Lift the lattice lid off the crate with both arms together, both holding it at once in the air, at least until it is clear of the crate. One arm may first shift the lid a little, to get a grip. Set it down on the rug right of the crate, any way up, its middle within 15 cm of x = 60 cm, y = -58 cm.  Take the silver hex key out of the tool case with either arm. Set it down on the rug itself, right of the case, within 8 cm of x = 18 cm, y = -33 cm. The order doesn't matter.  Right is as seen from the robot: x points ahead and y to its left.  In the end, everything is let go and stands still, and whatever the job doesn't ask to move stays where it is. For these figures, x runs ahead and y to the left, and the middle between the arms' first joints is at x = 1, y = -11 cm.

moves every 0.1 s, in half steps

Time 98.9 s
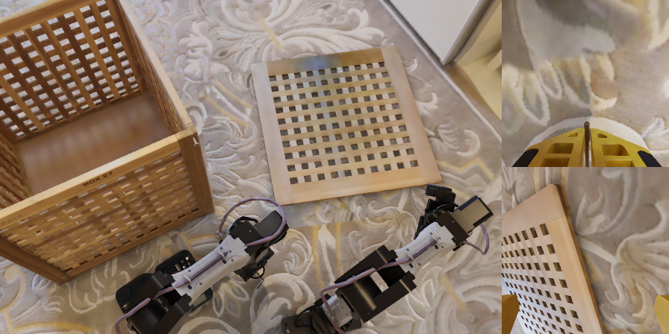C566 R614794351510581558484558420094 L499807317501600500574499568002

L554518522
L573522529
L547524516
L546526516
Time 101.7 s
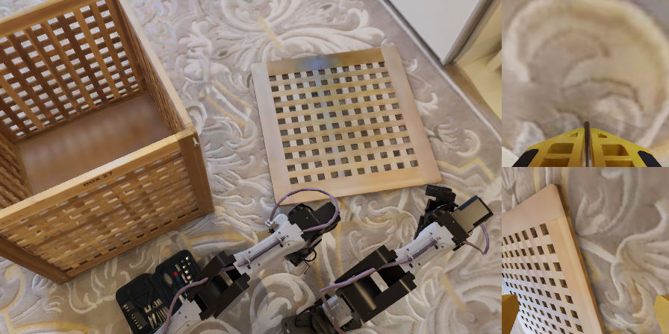C566 R614794351510581558484558420094 L531823329500600499572501569002

L495512497
L495508497
L495510497
L495510497500500502521
L495510497500500502521
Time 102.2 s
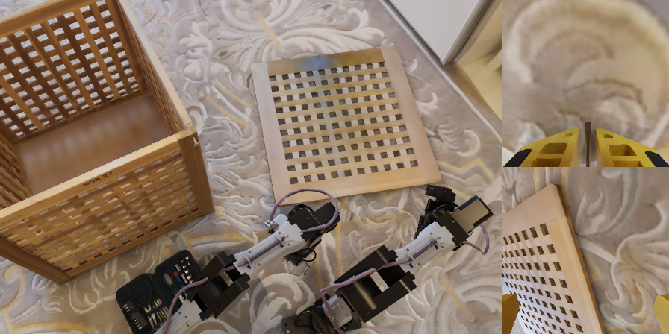C566 R614794351510581558484558420094 L530823328500600499572501569015

L497508497500500502514
L498510500
L498510500
L498508500
L498500500
L496492499
L495472497
L495452497
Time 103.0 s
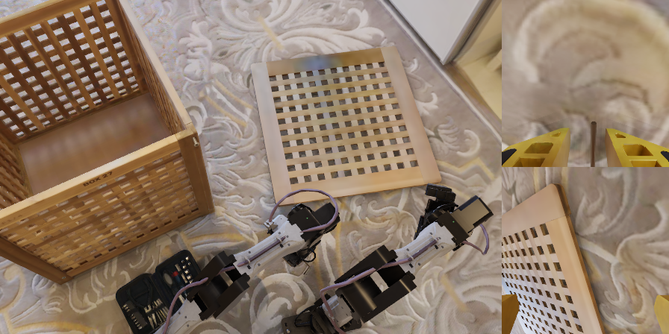C566 R614794351510581558484558420094 L529823327498600497572504569023

L491428494
L495402497506500493500
L489392493509500490500
L491380496512500485500
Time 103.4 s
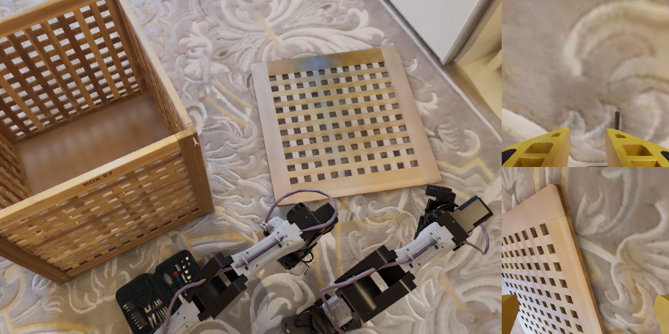C566 R614794351510581558484558420094 L525817325494600494572508569023

L489390493512500485500
L484416490509500490500
L485446492505500495500
L491460496
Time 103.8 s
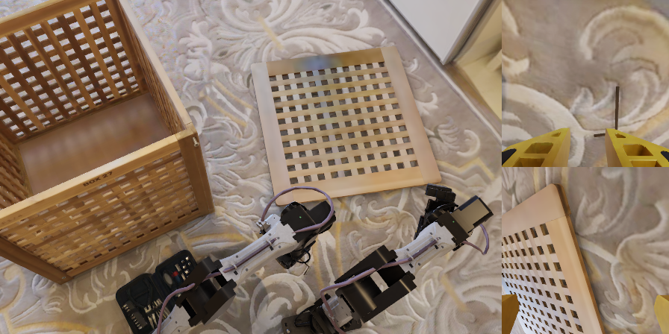C566 R614794351510581558484558420094 L524809323497600496572505569023

L496462499503500495500
L498462500505500495500
L498462501506500493500
L498462501506500493500
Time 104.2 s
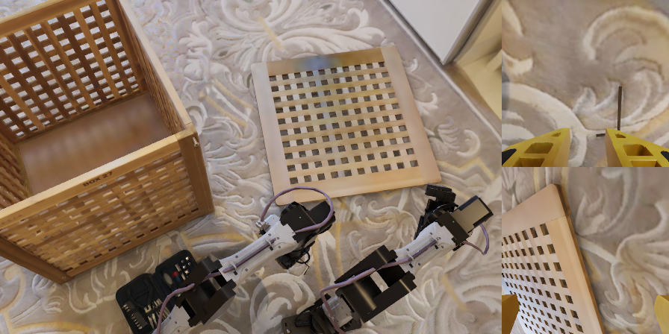C566 R614794351510581558484558420094 L523808323497600496572505569023

L500464502505500495500
L501474502503500495500
L501488502
L503494505
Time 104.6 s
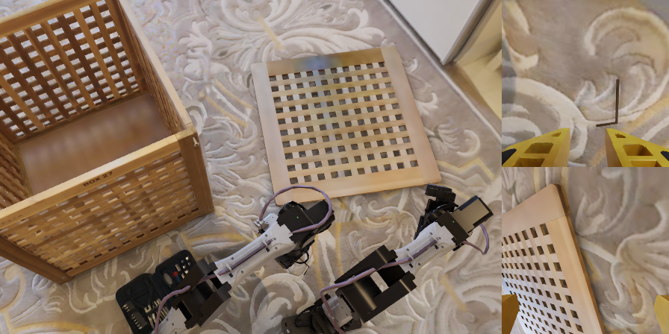C566 R614794351510581558484558420094 L523805323499600498572503569023

L503496503
L503498503
L503498503
L503498503
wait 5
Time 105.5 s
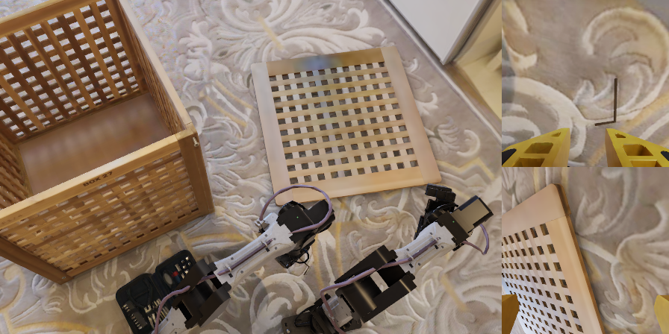C566 R614794351510581558484558420094 L523804323499600498572502569023

hold
hold
hold
hold
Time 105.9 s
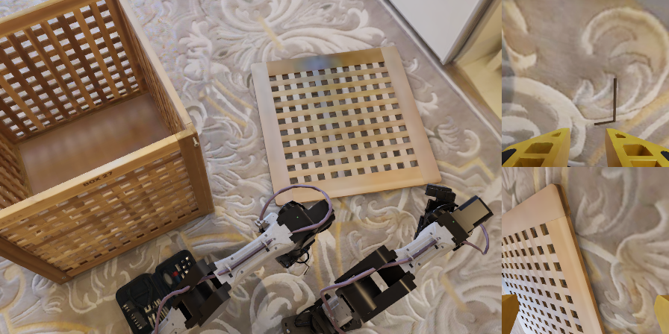C566 R614794351510581558484558420094 L523804323499600498572502569023

hold
hold
hold
hold
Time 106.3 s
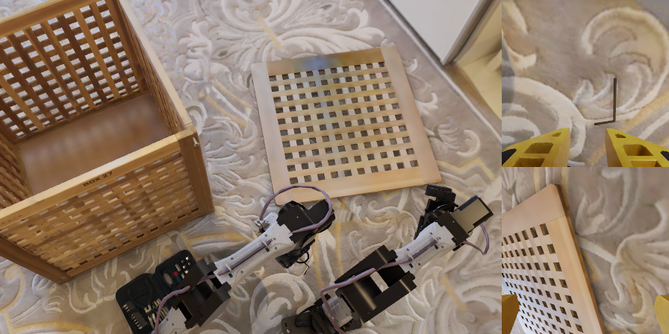C566 R614794351510581558484558420094 L523804323499600498572502569023

hold
hold
hold
hold
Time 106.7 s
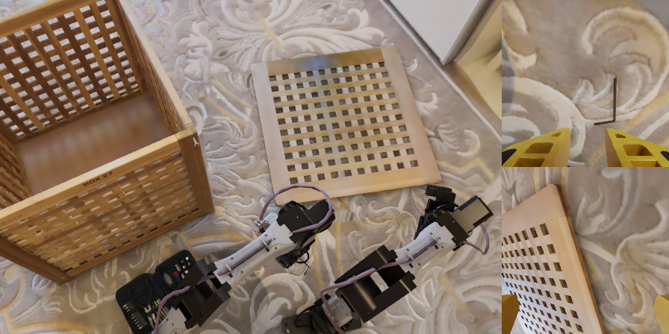C566 R614794351510581558484558420094 L523804323499600498572502569023

done
